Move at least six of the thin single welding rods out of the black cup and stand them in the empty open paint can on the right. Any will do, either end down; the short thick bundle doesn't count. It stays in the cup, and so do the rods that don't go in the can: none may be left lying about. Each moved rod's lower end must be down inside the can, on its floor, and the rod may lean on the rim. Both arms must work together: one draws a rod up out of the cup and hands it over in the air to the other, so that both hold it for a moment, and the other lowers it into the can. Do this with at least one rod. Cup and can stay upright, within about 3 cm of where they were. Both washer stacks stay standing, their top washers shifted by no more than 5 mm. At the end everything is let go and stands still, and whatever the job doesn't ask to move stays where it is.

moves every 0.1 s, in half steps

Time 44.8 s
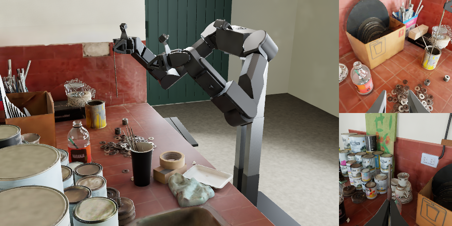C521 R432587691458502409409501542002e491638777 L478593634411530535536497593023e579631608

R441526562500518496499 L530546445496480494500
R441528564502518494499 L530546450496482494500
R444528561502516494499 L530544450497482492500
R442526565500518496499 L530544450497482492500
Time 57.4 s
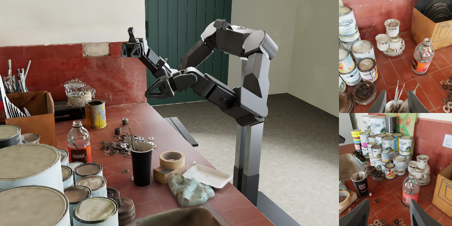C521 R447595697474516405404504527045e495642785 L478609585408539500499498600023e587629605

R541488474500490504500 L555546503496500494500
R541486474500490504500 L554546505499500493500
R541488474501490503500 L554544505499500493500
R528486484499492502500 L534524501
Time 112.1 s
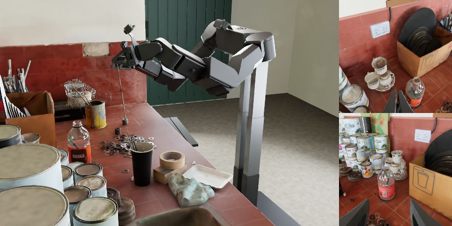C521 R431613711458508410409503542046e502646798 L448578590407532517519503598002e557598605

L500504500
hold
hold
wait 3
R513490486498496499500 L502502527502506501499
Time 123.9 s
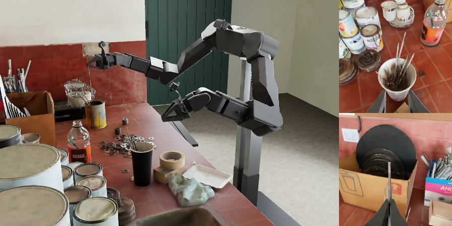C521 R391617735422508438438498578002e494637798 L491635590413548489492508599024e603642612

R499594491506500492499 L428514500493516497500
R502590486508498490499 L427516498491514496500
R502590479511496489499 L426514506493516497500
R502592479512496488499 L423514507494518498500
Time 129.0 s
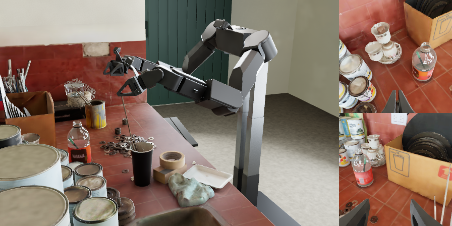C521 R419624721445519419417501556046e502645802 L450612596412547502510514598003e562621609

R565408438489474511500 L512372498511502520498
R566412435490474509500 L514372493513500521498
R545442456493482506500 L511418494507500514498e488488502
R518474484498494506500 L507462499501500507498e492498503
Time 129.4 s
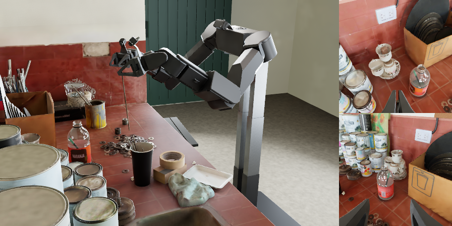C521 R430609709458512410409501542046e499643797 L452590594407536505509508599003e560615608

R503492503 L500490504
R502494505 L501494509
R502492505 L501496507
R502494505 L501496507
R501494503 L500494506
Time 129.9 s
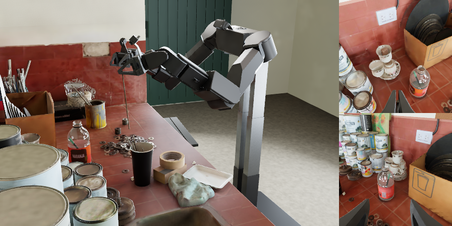C521 R430609708459511410409500542046e499643797 L452589594407536505509508599003e559615608

R501496503 L501496503
hold
hold
hold
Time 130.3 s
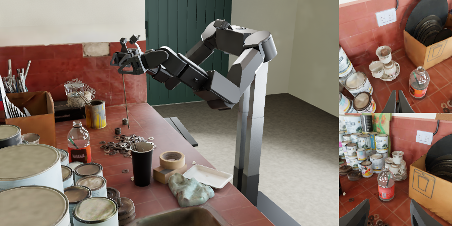C521 R431608708459511410409500541046e499643797 L452589594407535505509508599003e559615608

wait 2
R515498485498496499500 L502502527502506501498
R530494469497492501500 L503504554501514503498
R539494460496488500500 L502508572501518503498
R546498452496486500500 L504512573504518502498
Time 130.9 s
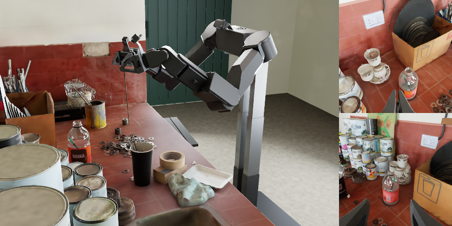C521 R435606704463508408407500538046e499644795 L453589604407534514517506598003e559619610

R544502451498488499500 L505508571503518503498
R545500454497488501500 L506508568501518503498
R545496454496488500500 L504508569502518501498
R545500456496488498500 L504508569504516502498
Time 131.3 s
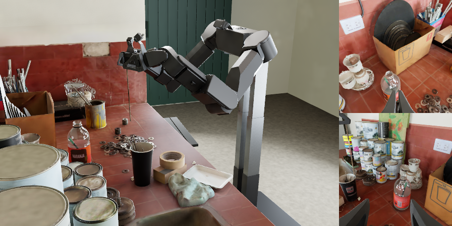C521 R443605697469506405405499531046e499646791 L454589618409532527529504596003e558623613

R545498454497486501500 L504510573503518503498
R545498454497486501500 L506514574502518501498
R544496453496488500500 L505512571502518501498
R545494454496488500500 L504510573501518503498
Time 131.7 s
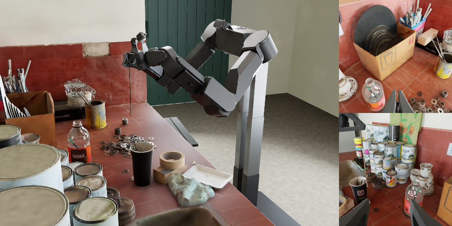C521 R450604689476504403403499524046e500647786 L455590631412528538540502592003e556627617

R545494454497486501500 L503514575502518501498
R545496456497488501500 L505516576502520501498
R540494452496488500500 L504514573502518501498
R540492447496486500500 L504514573502518501498
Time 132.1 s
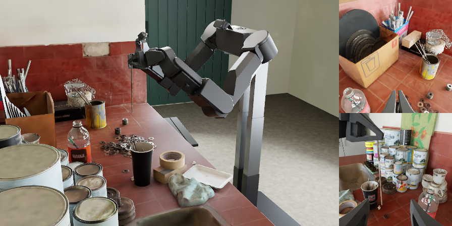C521 R458603681484501401401500516046e500648781 L456591645417526549551501586003e554630620

R526498444500490500500 L505514576502520501498
R511496442 L503514575502518501498
R502500460 L503512545501510498498
R496506464 L504512543501510498498
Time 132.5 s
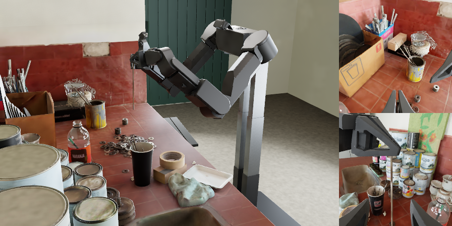C521 R462602673487500401401498513046e499648774 L457592656422524557559501580003e552632624

R490508463 L504510543500512500498
R492506458 L503512549502512501498
R496504459 L502512538500506500498
R492506466 L501512524
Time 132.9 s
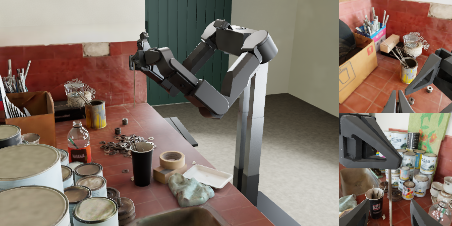C521 R461602667487500401401498513046e498647770 L458592663425523562564501577003e550633626

R491506470 L500508520
R492506473 L499510517
R493506480 L500512515
R495506481 L498510510
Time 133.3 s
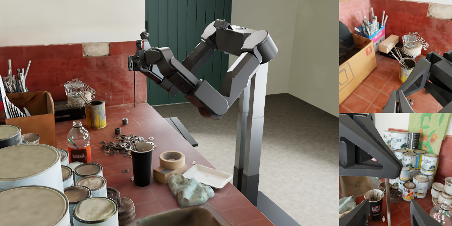C521 R460602664487500401401499513046e497646767 L458592664425523562564501577003e550634627

R496506479 L500510506
R496506474 L498508506
R497506477 L498508506
R495506485501500498460 L498510506
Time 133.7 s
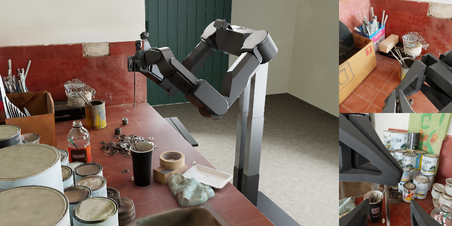C521 R460602662487500401401499513046e497645766 L458592665425524562564501577003e550634627

R498504490501500498460 L498508504
R498506490503500499470 L499506502
R498506490503500499491
R494506493
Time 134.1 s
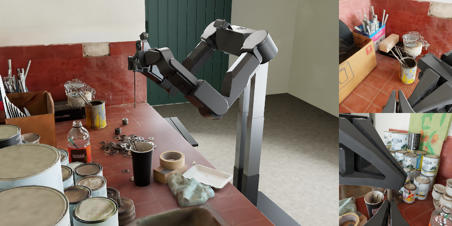C521 R460602662488500401401499512002e497645765 L458593665425524561563501577003e550634627

R494504493
R494504493
R496504494
R495502496
R495504496 L503500503
R495504496 L503500503
R495504496 L503500503
R495504496 L502500505
R495504496 L503500503
R495504496 L503500503
R495504496 L503500503
R495504496 L503500503
R495504496 L503500503
R495504496 L502500505
R495504496 L503500503
R495504496 L503500503500502500522
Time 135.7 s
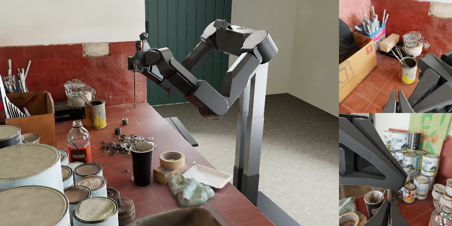C521 R460602661488500401401499512002e497645765 L457593665425524561563500577005e550634627

R495504496 L502500505500502500522
R497502497 L501498503500502500516
R504498500
R506496500
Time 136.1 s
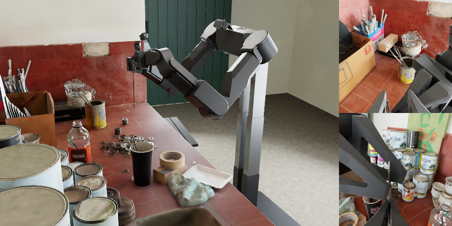C521 R459603661487501401401500513002e497645765 L458594665425524562564500577023e551634627

R504496500
R504496500
R484500522500506500499 L519498482
R464502544498512499499 L539498464
R447506560499516497499 L553500451
R431514575502522496499 L556502445
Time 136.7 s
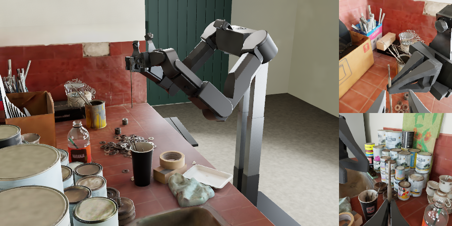C521 R454603666481501402402500519002e497645768 L465593661427524564565499576024e556635624

R434512574501520498499 L552500448
R445508568500518500499 L551498450
R443508569501520498499 L552500448e562492455
R444508572501520498499 L552500448e568488453
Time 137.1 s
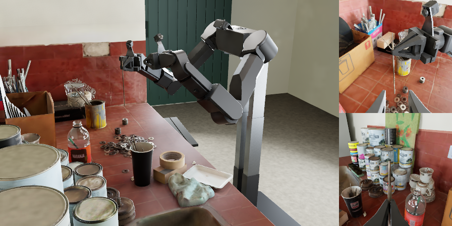C521 R443605676470502405405502530002e497645775 L475593652426523564565500576024e565636617

R444508572500518500499 L553506446496496498500
R445506570500518500499 L552504454
R442510571501520498499 L530502469
R439514572502520496499 L512500481
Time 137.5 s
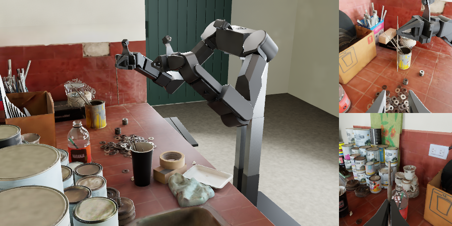C521 R435605687461502408408501539002e497645780 L482594645426524563565499576024e574634612

R439518572502520496499 L502498494e515486485
R436518575502520496499 L502498494e515486485
R436520575502520494499 L505502493
R436520575502522494499 L504496495
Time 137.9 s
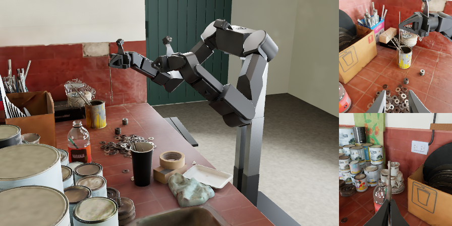C521 R425606697451503413413502549002e496644785 L483594645426524563565500576024e576633611

R438518574502520496499 L501494498
R440516575502520496499 L502496496
R435518577502520496499
R438514576500520496499
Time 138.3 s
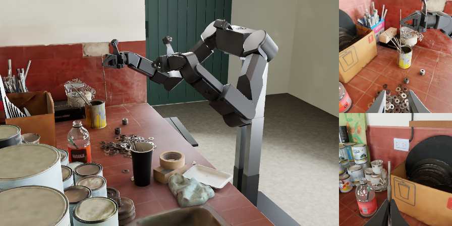C521 R416608706443503418418503557002e496643789 L483594645426524563565500576024e576633610

R438514576502520496499
R440506575501520498499
R437504578502520496499
R437504578501520498499
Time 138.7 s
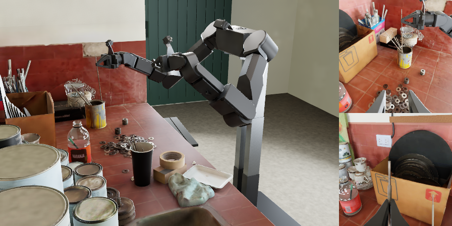C521 R405611718434505425425504566002e495641793 L483594644426524562564500577024e576633610

R456502557501516498499 Le505492493
R463506552499514497499 Le505492493
R464502550500512500499
R459504556501514498499
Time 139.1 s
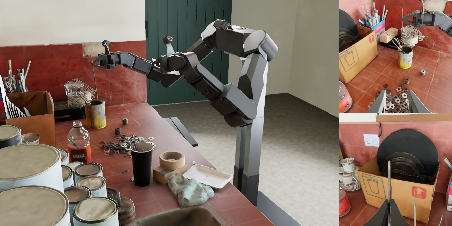C521 R400612723430506429429505571002e495640794 L483594644426524562564500577024e577632609

R468498550501512498499 L498498504
R476498542501510498499
R477498538500508500499
R474500541500508500499
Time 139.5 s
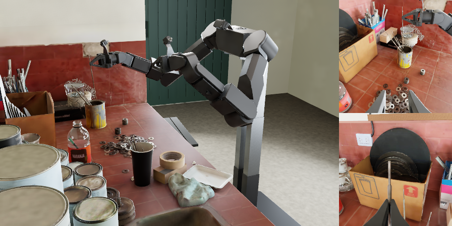C521 R396612728426507433433505574002e494638795 L483594644426524562564500577024e577632609

R474500541500510500499
R477498538500508500499
R481496535498508499499
R479496539498508499499
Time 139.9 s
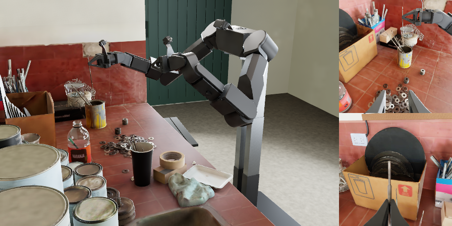C521 R393613730425507434435505576002e493637796 L483594644426524562564500577024e577632609

R481496535500508500499
R483496534501508498499
R488496528
R492494525
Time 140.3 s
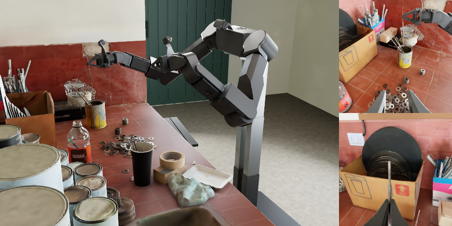C521 R392613732424508436436505577002e493637796 L483594644426524562564500577024e577632609

R492494525
R492494525
R492494525
R492496518
R496500509
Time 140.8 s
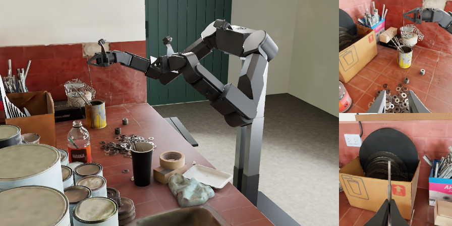C521 R391612734423507437437505578002e493637797 L483594644426524562564500577024e577632609

hold
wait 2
R499526502
R499552502
R499580502502500494499
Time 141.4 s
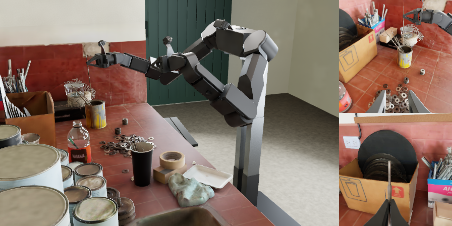C521 R390615735422505438438505578002e494637797 L483594644426524562564500577024e577632609

R502596501504498491499
R502592496502498490499
R500586496502498490499
R500588489503498488499
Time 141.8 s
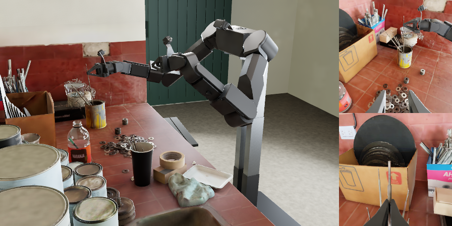C521 R389629738422508438439508579002e496639798 L483594644426524562564500577024e577632609

R499592487504498486499
R502588486504496486499
R505580483504496486499
R507566479503496488499
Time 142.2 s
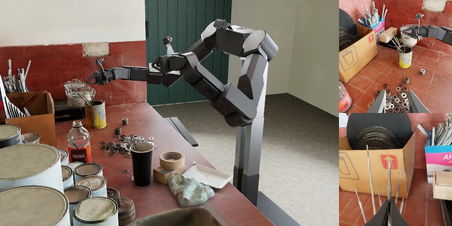C521 R387641740422513439440512579002e496640798 L483594644426524562564500577024e577632609

R508544475500496494499
R507538477502496494499
R507536477502496494499
R507536477502496494499
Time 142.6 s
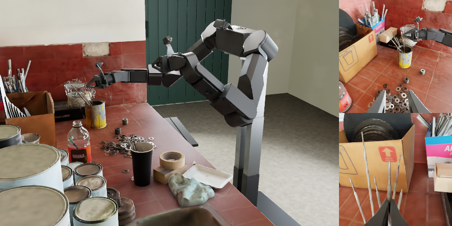C521 R387646740422515439441513579002e496640798 L483594644426524562564500577024e577632609

R510532476502496496499
R508528475502496496499
R508528475502494496499
R507530477502494496499
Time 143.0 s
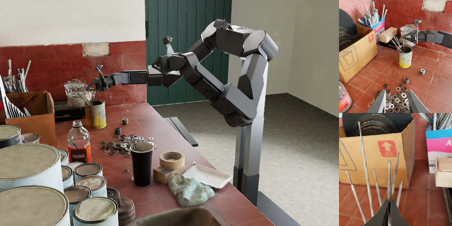C521 R387650740423517439440514579002e496640797 L483594644426524562564500577024e577632609

R507524479
R507514477
R508508475
R509506473501496498521
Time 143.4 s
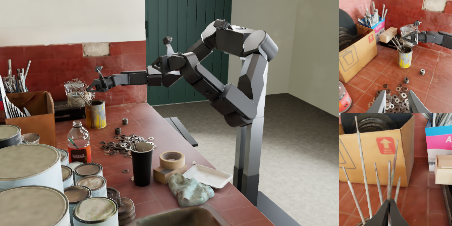C521 R387652740423517439441515579002e496640797 L483594644426524562564500577024e577632609

R508506475501496498521
R507502479500496500515
R502500490
hold
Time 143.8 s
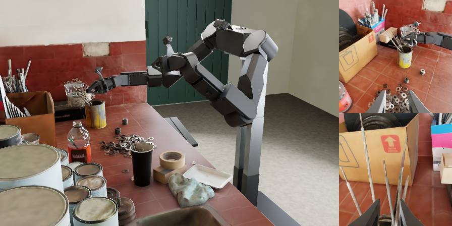C521 R388652737424518438439515578022e496640796 L483594644426524562564500577024e577632609

hold
hold
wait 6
R529472525
R555446549
